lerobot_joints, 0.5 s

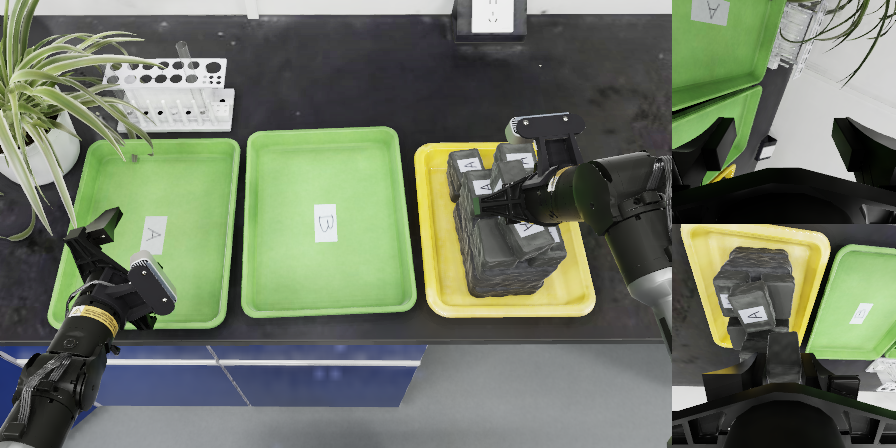R joints 13 85 -82 0 65 4, 351 -218 269, 46 10 -88, -15 99 3, 34. L joints -2 56 -24 6 -3 63, 306 287 217, 92 -4 -40, 38 34 86, 86. Camera -25 6 896, 48 1 -88, 2 -100 -1
{"right_j1.pos": 13.0, "right_j2.pos": 85.2, "right_j3.pos": -82.0, "right_j4.pos": 0.4, "right_j5.pos": 65.3, "right_j6.pos": 4.2, "right_grip.pos": 39, "left_j1.pos": -2.0, "left_j2.pos": 56.1, "left_j3.pos": -24.0, "left_j4.pos": 6.4, "left_j5.pos": -2.8, "left_j6.pos": 62.9, "left_grip.pos": 100}

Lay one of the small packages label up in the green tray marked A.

{"right_j1.pos": 19.1, "right_j2.pos": 91.1, "right_j3.pos": -84.5, "right_j4.pos": 13.6, "right_j5.pos": 64.0, "right_j6.pos": -17.0, "right_grip.pos": 0, "left_j1.pos": -1.6, "left_j2.pos": 56.2, "left_j3.pos": -23.9, "left_j4.pos": 37.6, "left_j5.pos": -19.4, "left_j6.pos": 49.6, "left_grip.pos": 100}
